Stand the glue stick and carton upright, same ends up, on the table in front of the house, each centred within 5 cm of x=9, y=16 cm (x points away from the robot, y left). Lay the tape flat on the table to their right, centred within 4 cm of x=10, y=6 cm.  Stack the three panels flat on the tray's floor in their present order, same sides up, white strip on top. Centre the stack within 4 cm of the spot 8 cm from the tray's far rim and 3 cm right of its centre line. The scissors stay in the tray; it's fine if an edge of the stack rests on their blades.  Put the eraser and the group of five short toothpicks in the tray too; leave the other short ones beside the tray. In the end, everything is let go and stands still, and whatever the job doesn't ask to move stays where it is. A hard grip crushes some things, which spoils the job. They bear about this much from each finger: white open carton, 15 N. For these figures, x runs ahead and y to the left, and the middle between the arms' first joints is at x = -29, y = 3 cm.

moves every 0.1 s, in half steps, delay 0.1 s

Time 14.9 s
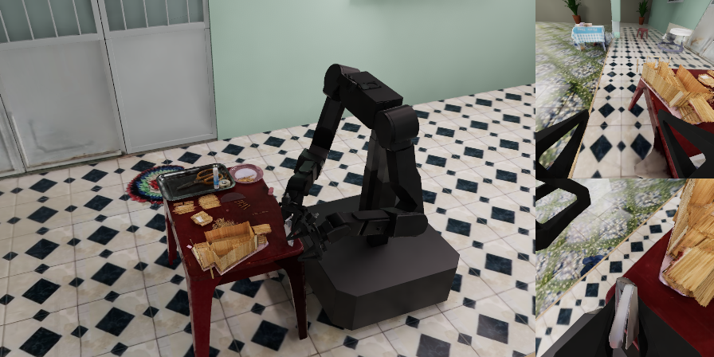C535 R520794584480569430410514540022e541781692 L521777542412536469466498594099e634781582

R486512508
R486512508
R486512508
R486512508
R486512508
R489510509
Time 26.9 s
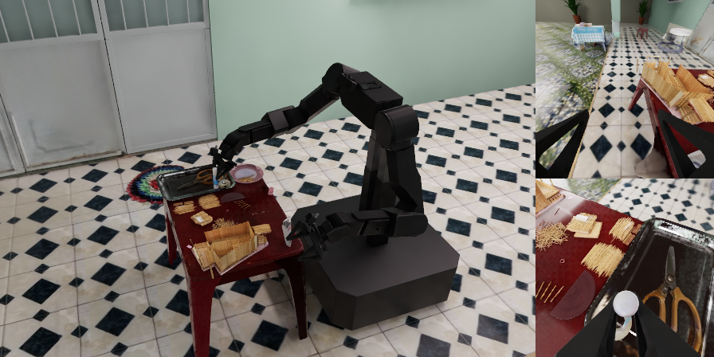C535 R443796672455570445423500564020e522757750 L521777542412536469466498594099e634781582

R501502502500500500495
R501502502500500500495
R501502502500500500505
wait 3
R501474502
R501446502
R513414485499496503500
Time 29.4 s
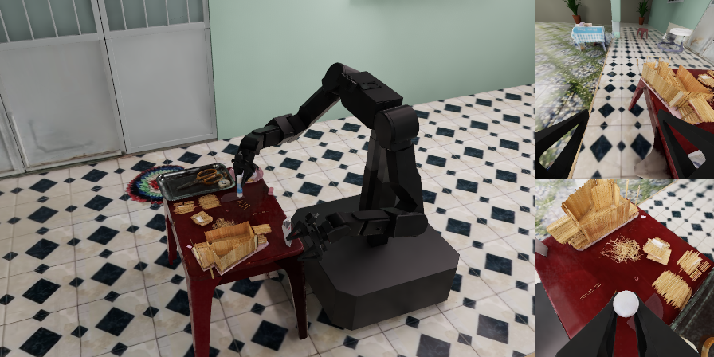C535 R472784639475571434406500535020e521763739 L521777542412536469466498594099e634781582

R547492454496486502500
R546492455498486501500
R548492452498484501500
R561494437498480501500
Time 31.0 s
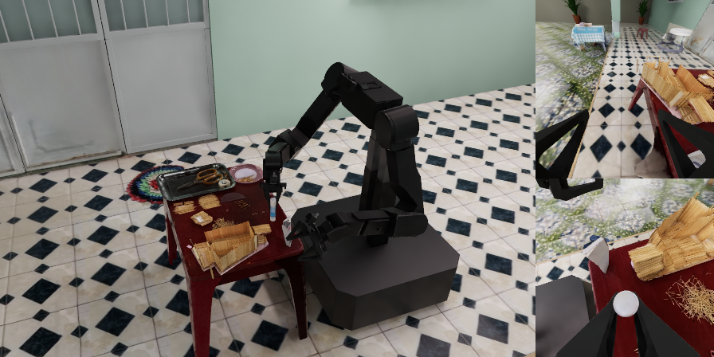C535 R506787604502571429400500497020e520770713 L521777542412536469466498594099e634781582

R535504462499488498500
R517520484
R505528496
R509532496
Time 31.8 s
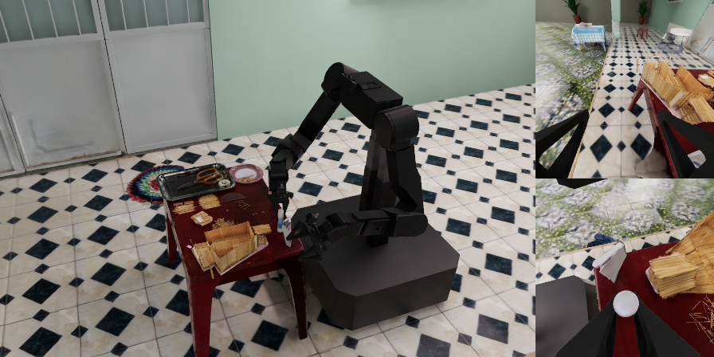C535 R513793597506571429400499491020e522772707 L521777542412536469466498594099e634781582

R508516499
R509518500
R510520502
R508514503
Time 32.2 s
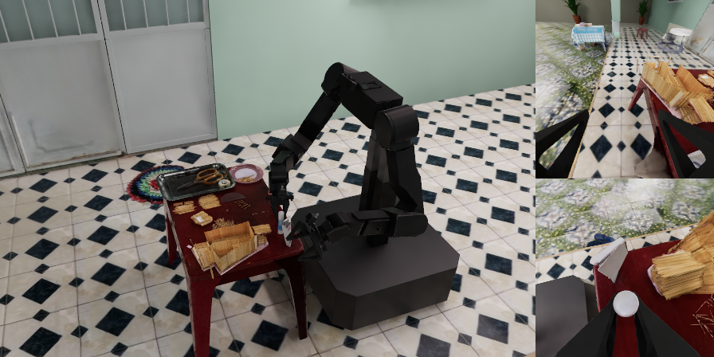C535 R513795597506570429400499491020e523772707 L521777542412536469466498594099e634781582

R507510501
R505506502
R505504502
R505504502
R505504502
R505504502
R505504502
R505504502
R505504502
R504504500
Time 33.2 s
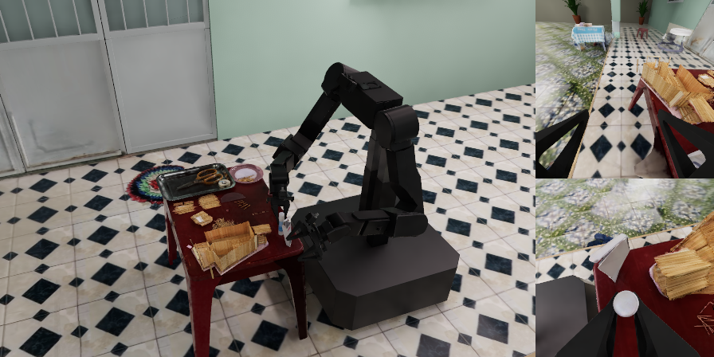C535 R513796597506570429400500491020e523772707 L521777542412536469466498594099e634781582

hold
hold
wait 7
R501502502500500500526
R501502502500500500526
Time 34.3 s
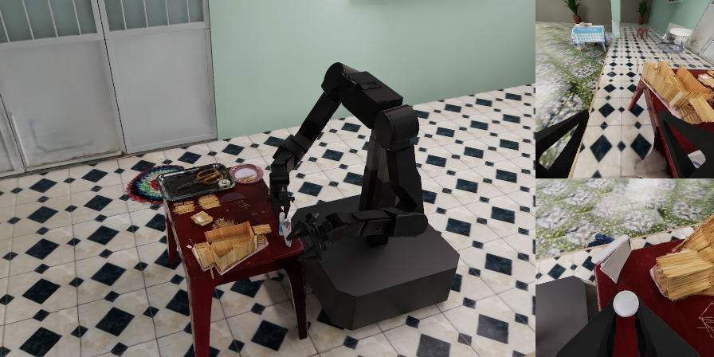C535 R514797597507570429400500491024e523773707 L521777542412536469466498594099e634781582

R496498502500500500518
R488490499
R488488497
R488488497
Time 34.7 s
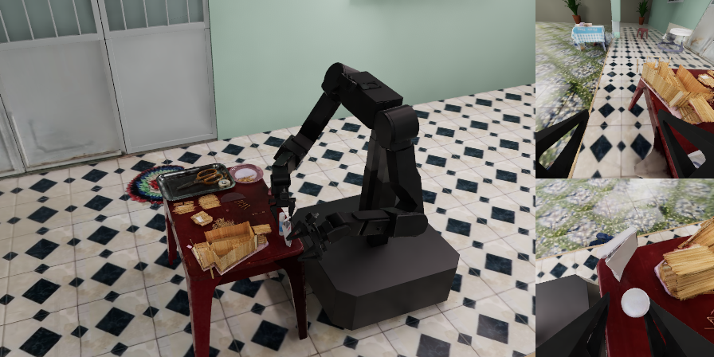C535 R515798597508571430400501490045e524773708 L521777542412536469466498594099e634781582

R488488497
R490490498
R488492499
R490494498
R494496501
R496498502
R496498500
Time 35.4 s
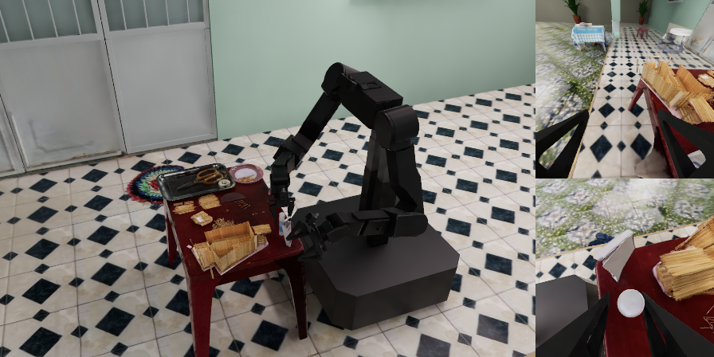C535 R515798597507571430400500490045e524773708 L521777542412536469466498594099e634781582

R496498500
R496498502
R496498502
R496498500
R496498502
R496498502
R496498502
R494478520498500501527
R492458541498500501527
R483440560498504501516
R468440576503510501500
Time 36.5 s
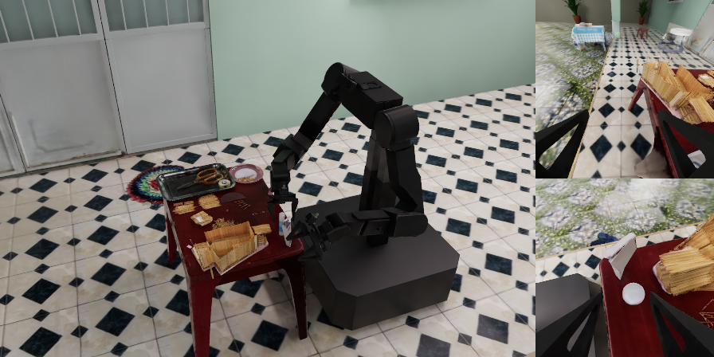C535 R515794601508571430401501490070e523773710 L521777542412536469466498594099e634781582

R463462563508522499500
R461484549513530494500
R467498539514530492500
R463502539514532492500
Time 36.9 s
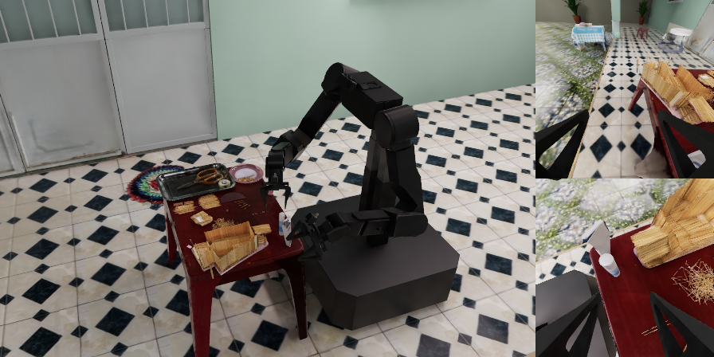C535 R507789612499577437400505507071e523772716 L521777542412536469466498594099e634781582

R460500538514532492500
R459500536514532492500
R459500536514532492500e485488507
R460500533516532491500e478484505
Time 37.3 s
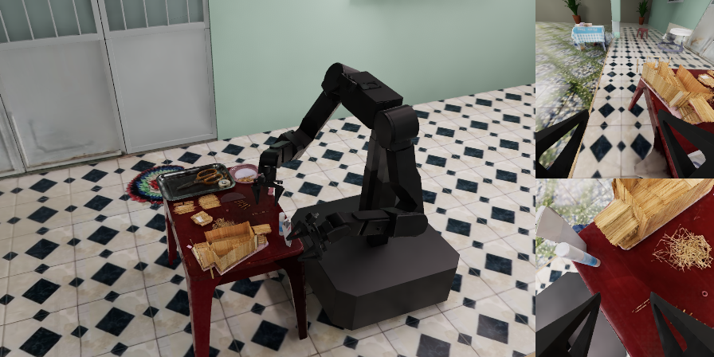C535 R498791619492585448406510532071e524772717 L521777542412536469466498594099e634781582

R458500534519528494500
R450502540517530494500
R451510542519532494500e468474506
R448510541518534492500e460466505
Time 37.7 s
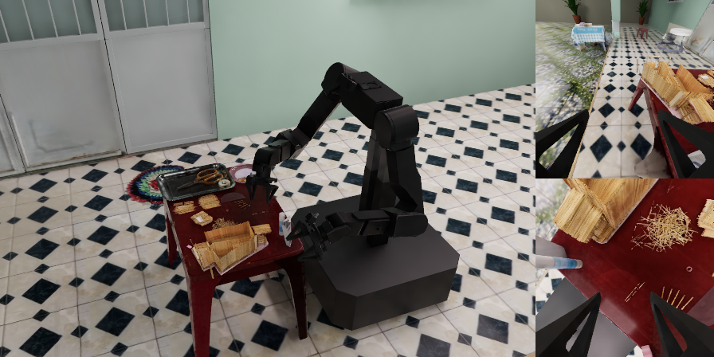C535 R491791625488591460416512553071e521770716 L521777542412536469466498594099e634781582

R444506545522530495500
R449514547523532492500
R452518544523534492500e436436509
R447512548524532494500
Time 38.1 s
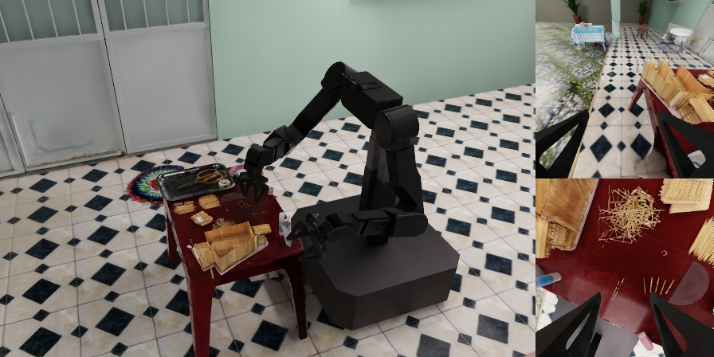C535 R483793631488596475433510573071e513763715 L521777542412536469466498594099e634781582

R446514551524530496500
R463526543522532490500e450436496
R480536538517520494500e467456500
R478532534512508501500
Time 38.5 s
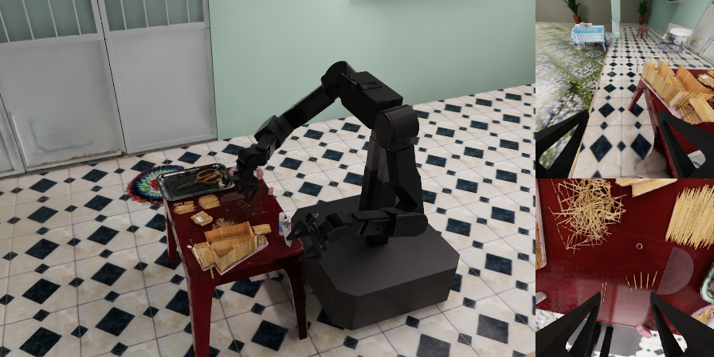C535 R476796637490599490450504586071e502751714 L521777542412536469466498594099e634781582

R490532531505506498500
R497534528505504498500
R501532526505504496500e488480512
R502528523505504496500e483472512
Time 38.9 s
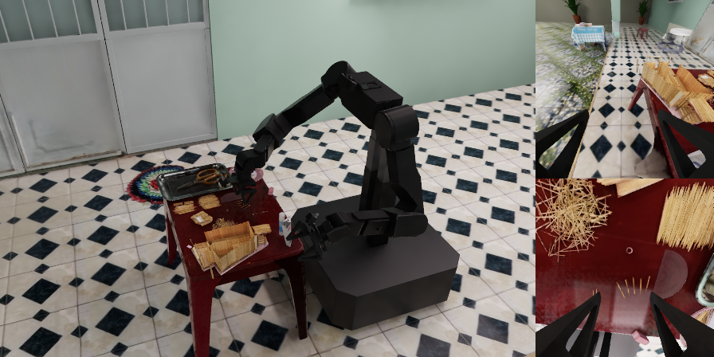C535 R474800639491599492452503588071e501749714 L521777542412536469466498594099e634781582

R490516526508500503500
R488508517
R497518517
R499518518e488478508
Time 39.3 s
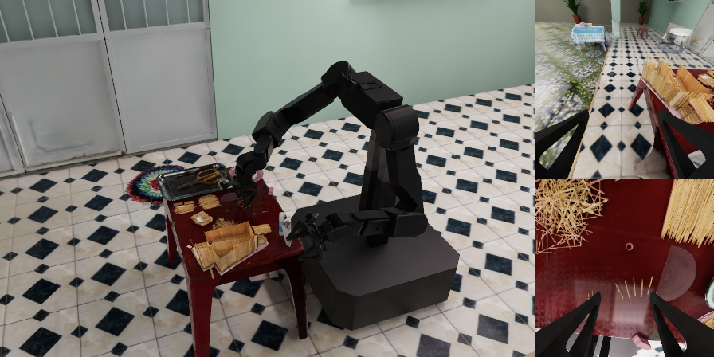C535 R474803640490599493453501588071e499747714 L521777542412536469466498594099e634781582

R501514517e488478508
R490502522506500504500
R485494516
R489496514
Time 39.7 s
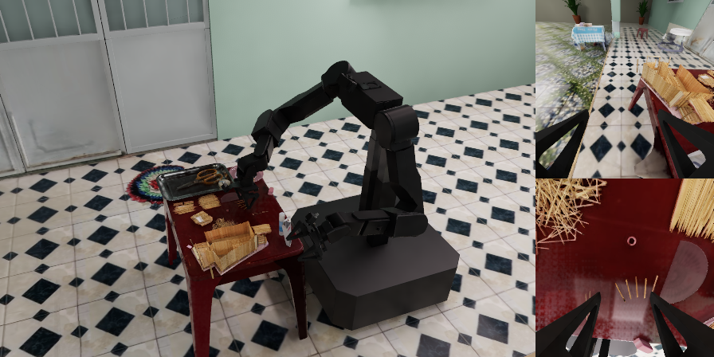C535 R476806640493600494452502588071e498745714 L521777542412536469466498594099e634781582

R489496514
R489496514
R492496510
R495498504
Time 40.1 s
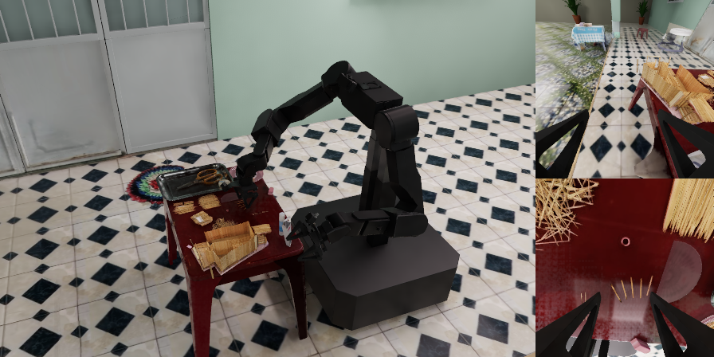C535 R475806642492600495453501588071e498745715 L521777542412536469466498594099e634781582

hold
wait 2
R500506500
R499512503
R502512504
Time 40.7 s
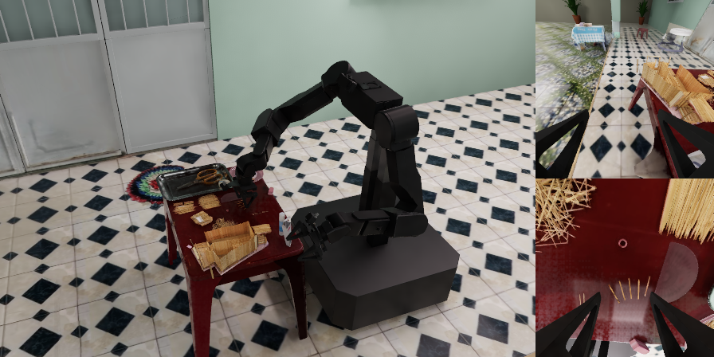C535 R475806642491599495453500588071e498745715 L521777542412536469466498594099e634781582

R502516504
R502522505e496492500
R505522506e493490499
R507522510
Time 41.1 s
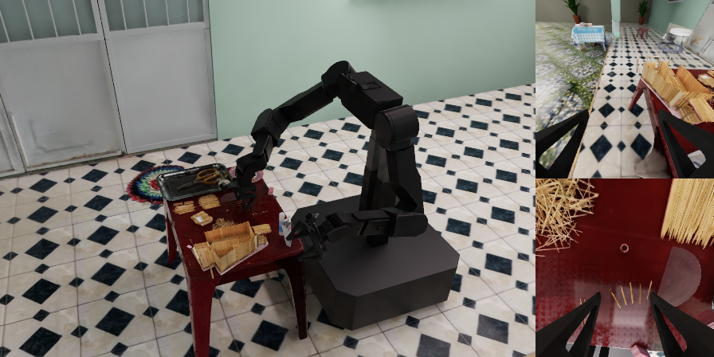C535 R474807641490599493453501588071e498744715 L521777542412536469466498594099e634781582

R497518508
R501518506
R507514506
R508512503
